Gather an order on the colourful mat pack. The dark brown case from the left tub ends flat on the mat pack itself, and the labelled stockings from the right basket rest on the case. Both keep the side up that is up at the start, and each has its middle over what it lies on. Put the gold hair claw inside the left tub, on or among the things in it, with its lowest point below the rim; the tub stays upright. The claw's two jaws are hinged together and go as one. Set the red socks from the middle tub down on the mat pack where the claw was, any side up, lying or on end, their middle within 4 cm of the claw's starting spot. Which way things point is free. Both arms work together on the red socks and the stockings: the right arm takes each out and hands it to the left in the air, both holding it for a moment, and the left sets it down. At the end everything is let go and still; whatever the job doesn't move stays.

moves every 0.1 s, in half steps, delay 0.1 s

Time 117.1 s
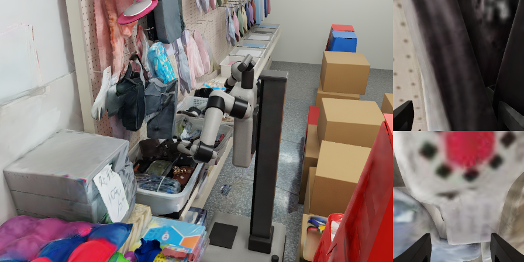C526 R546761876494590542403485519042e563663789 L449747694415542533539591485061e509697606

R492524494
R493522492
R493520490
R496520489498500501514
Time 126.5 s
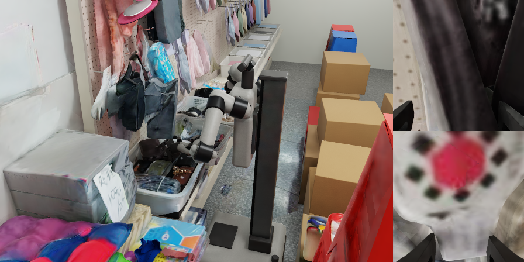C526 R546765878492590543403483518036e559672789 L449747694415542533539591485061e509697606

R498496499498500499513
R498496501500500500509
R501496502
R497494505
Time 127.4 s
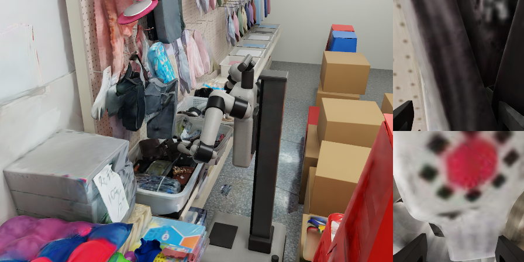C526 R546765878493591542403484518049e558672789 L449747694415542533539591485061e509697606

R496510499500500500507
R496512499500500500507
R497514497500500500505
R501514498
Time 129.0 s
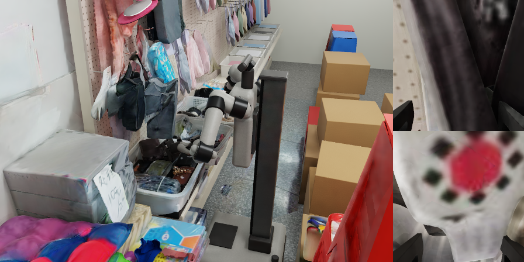C526 R544766879491590543404481519054e557674789 L449747694415542533539591485061e509697606

R506514492
R506514494
R505514494
R508516491497498497507
R509518489497500497507
R511522488496500495505
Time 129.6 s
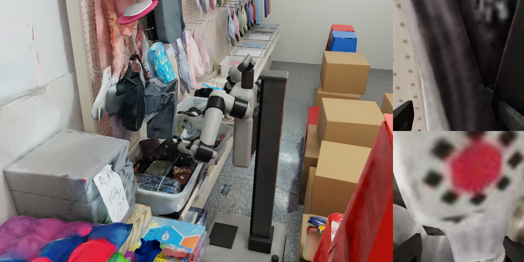C526 R544766880491590543404481518057e557674789 L449747694415542533539591485061e509697606

R513526488498500494500
R513526488498500494500
R513526488496498495500
R510526486496498495500
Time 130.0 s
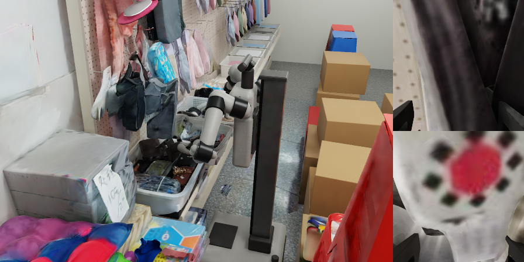C526 R544766880490590543404481518059e557674789 L449747694415542533539591485061e509697606

R514526485496500493500
R514526485498500492500
R515524487498500492500
R512526486496500495500
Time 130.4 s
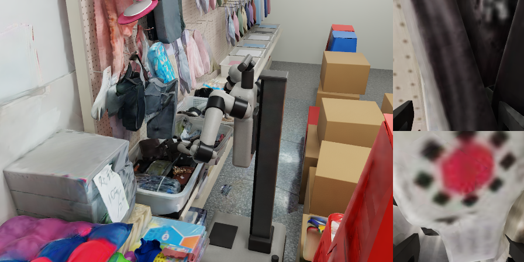C526 R543767879490590543403481518059e557674789 L449747694415542533539591485061e509697606

R513512494
R511502503
R509498503
R509498503
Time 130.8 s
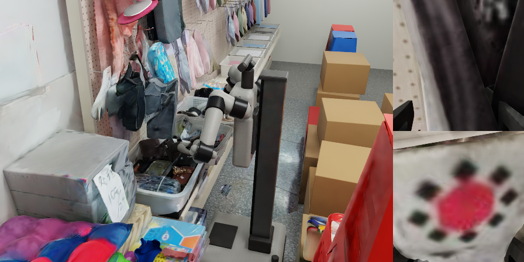C526 R544770877491591541403483518060e557676789 L449747694415542533539591485061e509697606

R507498504
R507496504
R507496504
R508496506
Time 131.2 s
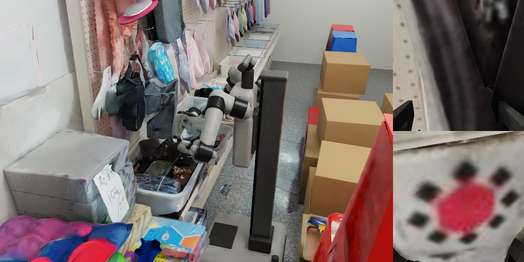C526 R544770877492591541403483518060e557676789 L449747694415542533539591485061e509697606

R506496506
R508496506
R508496506
R506494506
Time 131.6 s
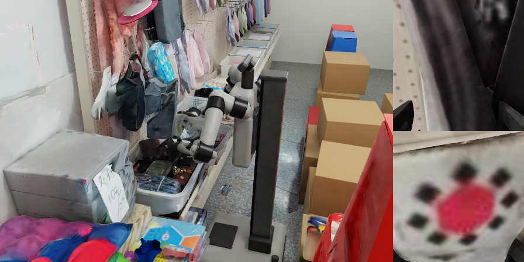C526 R544771877491591541403483518060e557676788 L449747694415542533539591485061e509697606

R508496506501500498493 L500500500500500500493
R506494506501500498493 L500500500500500500493
R508496506501502498486 L500498500500500500486
R508494506502502499486 L498496501500500500486
R507492508502502499486 L498496501500500500486
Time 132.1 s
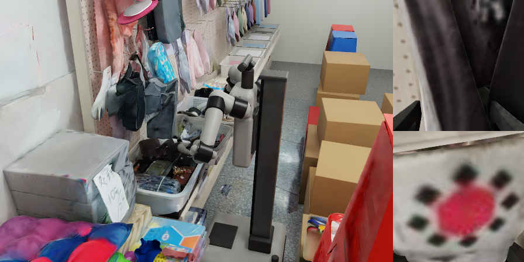C526 R545771877492591541403484517051e557676789 L449747694416543533540590485046e509697606

R504494507502502499486 L497494503501500502486
R506494506502502499493 L497494503501500502486
R507494508502502499493 L498494501501500502486
R504494507502502499493 L498494501501500502486
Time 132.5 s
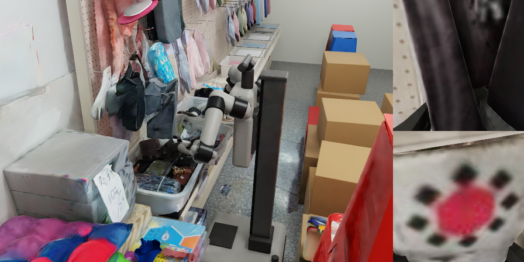C526 R545771877492591541403484517051e557676789 L449748694416543533540590485034e509697606

R509494508 L498496501500500500493
R507492508 L498496501500500500493
R506478498 L499482502500500500493
R508466498 L499482502
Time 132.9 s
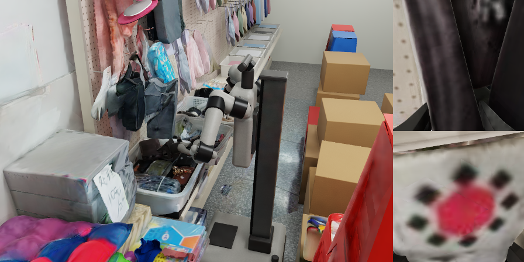C526 R545771876492591541403484518051e558675788 L449747694416543533540591485034e509697606

R501442496 L502474501
R494420495506502505490 L504460499
R496398501507504508490 L506446498500504500490
R497392505508504506490 L514448491501508504486
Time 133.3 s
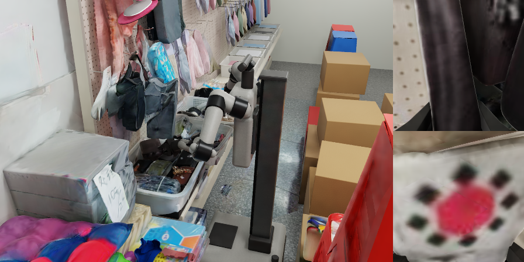C526 R547765870495592538402487517051e562664788 L450742694416543533541590485029e508694605

R498402501508504506490 L521456487501512504486
R494422500506504506490 L520466490501512504486
R492434500506504506490 L517474493501510504486
R494444500506504505490 L513478496502508506487
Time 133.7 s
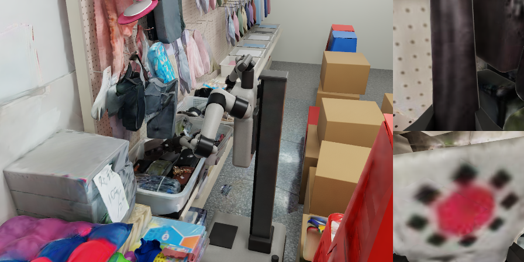C526 R547752867494592539402486517051e571649787 L454736691418543538539590482023e509687600

R494450500506502505490 L513482500502508506493
R493454504506502505490 L511482501503508503493
R495460506505502503490 L509482501503506503493
R499464509505502503490 L505482503503504503490
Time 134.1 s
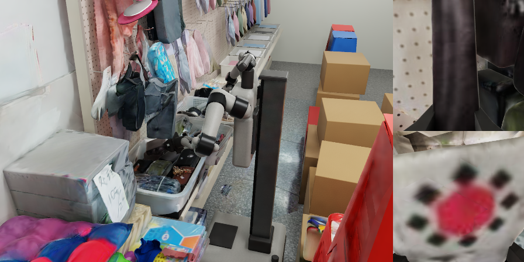C526 R545746864493592539403485518051e575643785 L456735690419542542538591481022e510684598

R499468511507502502490 L505484503503504503490
R501470510507502502490 L505482503504504505490
R499472509505502503490 L505484503502504506490
R499470509505502503490 L504484505503504503490
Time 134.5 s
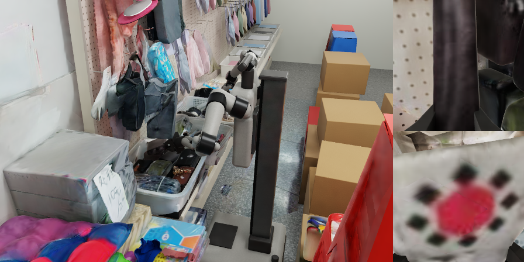C526 R545744862493592539403485517051e577641784 L457735690420542543537591480022e511682597

R499472511505502503490 L504484505503504503490
R500476513505502503490 L502482506
R500480515505502503490 L500484506
R500482513 L500484506
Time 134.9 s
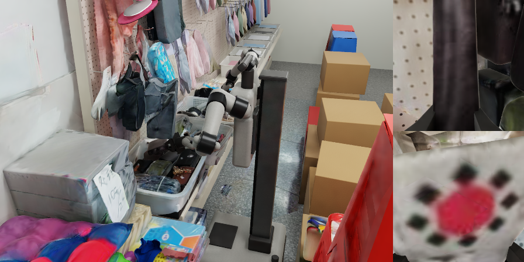C526 R545742862493592539403485517051e579640783 L458735689420542544537591480022e511681596

R500482513 L498484507
R500484515 L500484506
R502484514 L500484506
R502484514e513498500 L498484507
R502484514505502503490 L498486507
R501482516505504503490 L498486507
R503484516504504501490 L500486506
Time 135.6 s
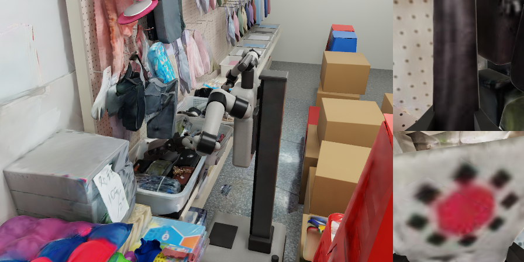C526 R545742861493592539403485517051e580640783 L458734689420542544537591480022e511681596

R498484515505502503490 L497486505
R496484516506502505490 L500486506
R496482516506502505490 L498484507
R496482516505502503490 L498486507
R494482514505502503490 L497486505
R494482514506502505504 L509482503505510503504
R494482514506502505500 L520478502507518502500
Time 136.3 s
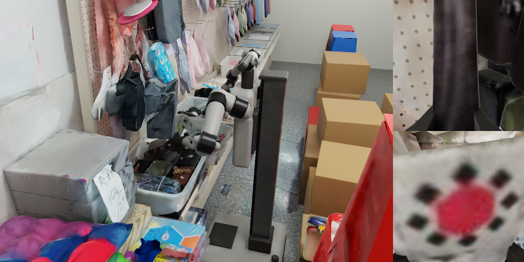C526 R546742862494592539403486518051e580640783 L458734690421542545536591480022e512680596

R494484514506502505500 L531476493506526500500
R496482516505502503500 L534472488506528500500
R483470493502490501500 L535468472506528498500
R470458471498478499500 L534464462506528494500
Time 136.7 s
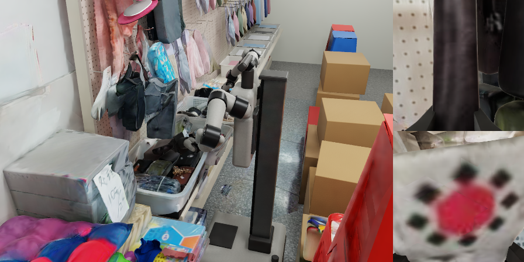C526 R546742861494592540402487517051e580639783 L465733688432542560536590477022e516669591

R459450456495472497500 L527466446505520490500e543382491
R462448459499472496500 L520466435505510488500
R472456469499478498500 L504468446502506493500
R471456467499478498500 L497470442502500493500
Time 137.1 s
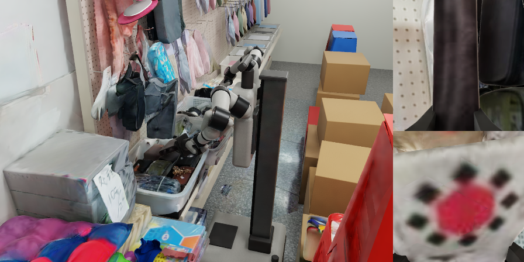C526 R539737851491594533400491498051e584635781 L473729678445547569543587475022e524649589

R471458459499474496500 L498474434503498489500
R472462465498478499500 L496478439501496491500
R470462465498478499500 L489480436500494494500
R471464459499474496500 L493476437505492490500
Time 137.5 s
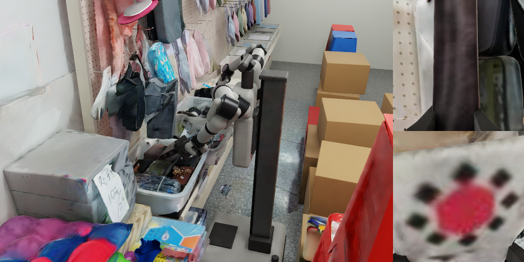C526 R534732841490596528402495482051e588632778 L475727666450552569552582476022e532638590

R472466463499478498500 L491478442502492493500e551474503
R471470461499476498500 L487480437502490493500e553482503
R473472454499474496500 L487474445506492492500
R474474458499476496500 L476466455504494499500
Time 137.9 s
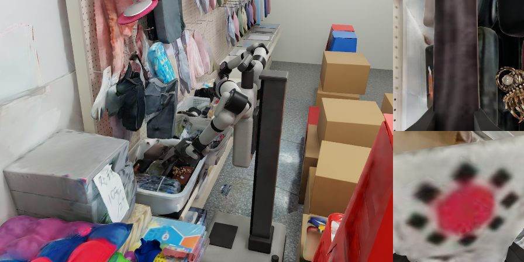C526 R530728831490597523406498465051e590631777 L475727653450556566562576482022e539633591

R473476458499476498500 L487478445503490495500
R473478452501472496500 L490482434503486491500
R473480454499476496500 L488482441504488493500
R471480452499476496500 L488482441505488494500
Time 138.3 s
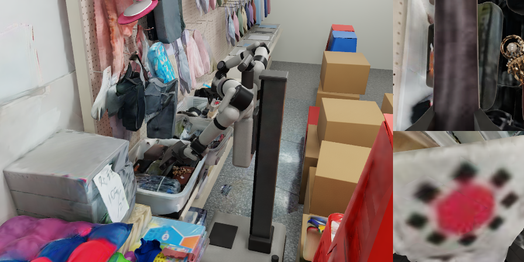C526 R526727820490598518414501449051e591629776 L473724642449558564568572488022e544630592

R473482447501472496500 L489482436506488492500e525496501
R475484453501474498500 L488486441503488495500e525498501
R477486451499474498500 L485482444505488496500
R477488446501472496500 L487478450510488497500
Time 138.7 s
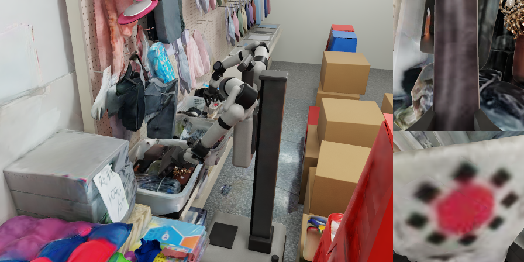C526 R523726809492599514425503434051e590628775 L473723629448561560574567497022e548628592

R477488451499476496500 L487484445505488496500
R475488447499476496500 L492488440505488496500
R477488446501472496500e494498502 L493490437509488495500
R478488450501474498500 L492492440505488496500
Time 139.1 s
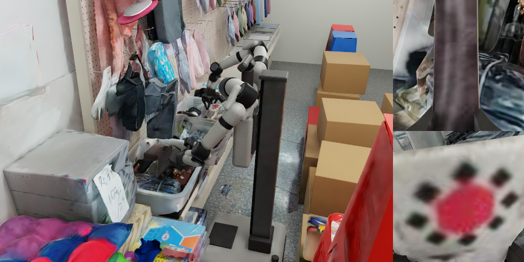C526 R521726797496599511438506422051e587627775 L471721618445559559576564507022e548628592

R476490449499476498500 L493494444505488496500
R482492447501474496500 L495492441509486495500
R480490450501476498500 L495494441505488496500e499510496
R479490446499474498500 L498498446506490498500e496512495
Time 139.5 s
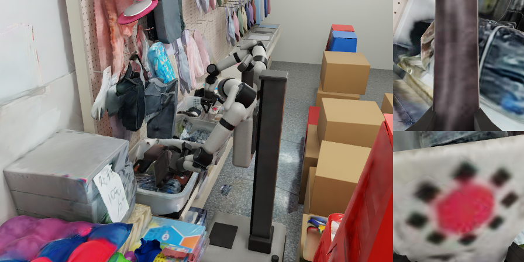C526 R518727784499600508454506412051e585627776 L470721604442560555578560517022e546628592

R479488446501472498500 L498496446510490499500
R480490450501474498500 L491494450506490500500
R478488442499472498500 L501504449505490496500
R476486442499472498500 L507510448507490496500
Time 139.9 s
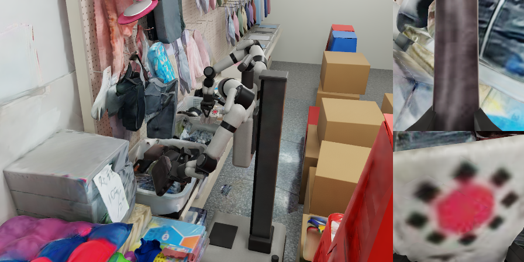C526 R518727772503600506470506405051e580626776 L471721592439559552578558526022e544630591

R477484451499476498500 L506510450505490496500
R479486444499474498500 L510514451503490497500
R479486439498472499500 L516520449505490494500
R481486443498474499500 L516520451503492495500
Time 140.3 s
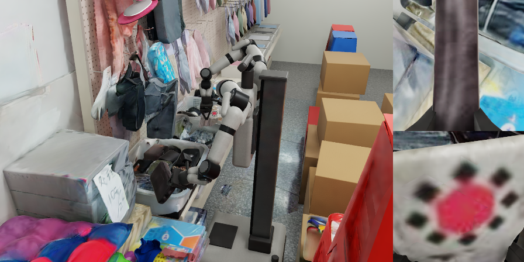C526 R516727761506600505488506401051e574625775 L473723581437560549577554533022e539633591

R481488445498474499500 L518522455503492495500
R485490436497472497500 L519524452502490493500
R484488440496474499500 L520524456500490494500
R484488440495474497500 L523526458500492494500
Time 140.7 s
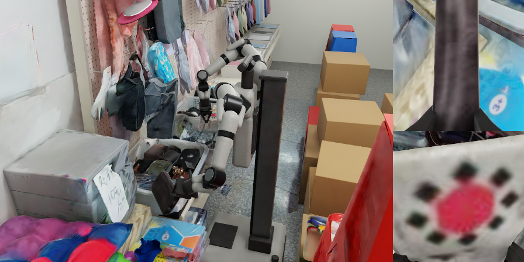C526 R514726749509599505507504400051e566625774 L477728570436563544577551539022e534639590

R486490435495472497500 L524530455501492491500
R486492440493474498500e461506497 L521528460500492492500
R491492438493474498500e461508497 L524540468500494492500
R493494435495470497500 L521548466500492494500
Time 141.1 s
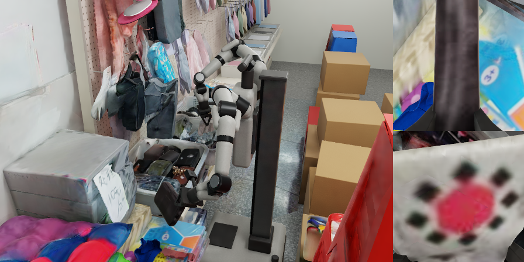C526 R514725737512599503525500403051e558625773 L482733560438567540577547543022e529645589

R489494445496474499500 L518546476500494494500
R489494445496474499500 L508552500
R492496440495472497500 L495562512
R490494440493476498500 L493558519
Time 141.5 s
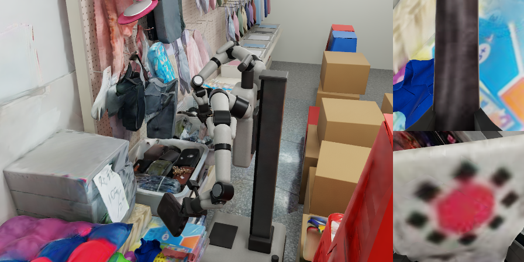C526 R514726727515599503542496409051e550627771 L485743555439570536577544545022e525654588

R494496439493474498500 L492558523
R498500434493470496500 L486556517
R496498439493476498500 L488544510
R496500440493476498500 L491544513
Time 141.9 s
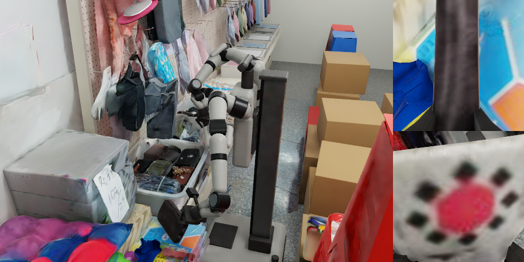C526 R515726714518598502558490419051e540630767 L484754559439570538578543546022e522664589

R497500436493470498500 L492540507
R498498440493474498500 L490530503
R499502442493476498500 L494526508
R497504436493472498500 L493522504
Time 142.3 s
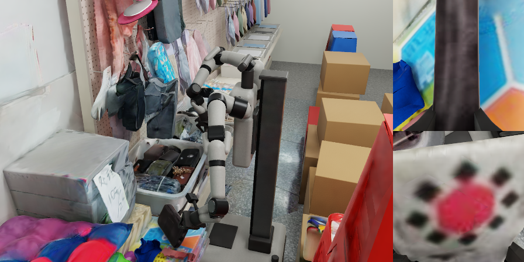C526 R517727703521598502572486432051e531633762 L484761560439570538578543545022e521670589

R496502439493476498500 L493520504
R496496468496490499500 L493518504498498501529
R489494493 L493516504498496501529e499500498
R485494498 L494512506500498500520
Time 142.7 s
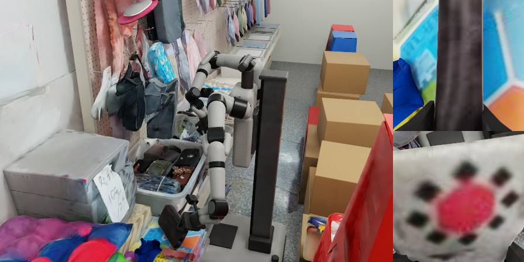C526 R519728695523597502580482442051e524637757 L484763560439570537578544545039e521672589

R487494498 L496502507
R487494498
R487492498
R487492498
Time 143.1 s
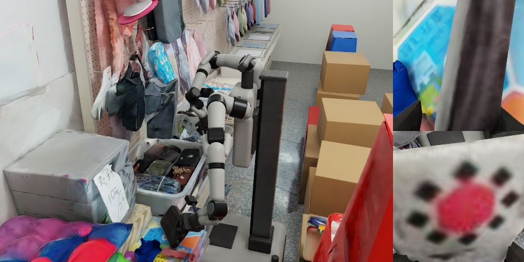C526 R518728695523597502580482442051e524637757 L483764561438569537577544546049e521672589

R487492498 L500500500491506499539
R487494498 L501502502482512495539
R487494498 L493500504474516496525
R492496500 L485496507470520499506
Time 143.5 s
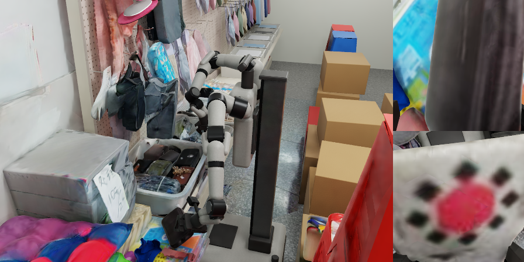C526 R518728695523597501580482442051e524637757 L486766561445576534582543537084e521669590

R492496500 L495500510470522499500
R492496500 L500504515470520497500
R492496500 L504510520470520497500
R492496500 L498510521470522497500
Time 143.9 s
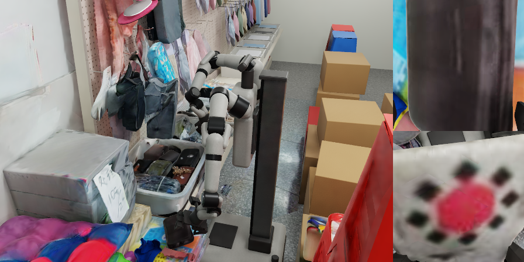C526 R518728695523597501580482442050e524637757 L488769563454585524589544514087e521660590

R492496500 L500518519470522497500
R494496500 L501524518471522494500
R496498499 L510510518475518495500
R498498499 L516492518480516496500
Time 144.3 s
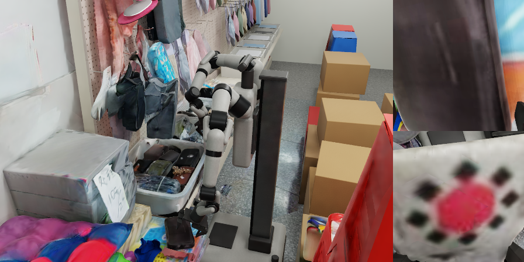C526 R518728695523597501579482442050e524637758 L490773565460591511591541492087e523653590

L510468512491508499500
L503456495
L496456495
L501468504
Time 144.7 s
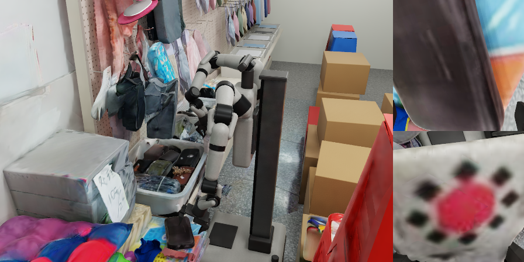C526 R517728695523597501579482442050e525637758 L492768566462592506591539484087e527647590

L502476506
L500480506
L500484508
Re502490493 L500484508
